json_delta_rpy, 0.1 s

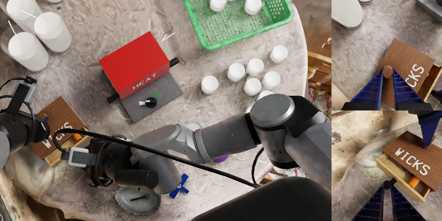R 347 205 44, 38 68 -63, 87 -49 0, 16. L 477 247 70, 32 -32 -89, -71 -71 0, 21. Camera 184 30 1044, 18 -8 -98, -41 -91 0

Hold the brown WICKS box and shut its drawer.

{"right": {"position": {"x": 5.8, "y": 1.5, "z": 0.0}, "grip": 0.00}, "left": {"grip": 0.00}}
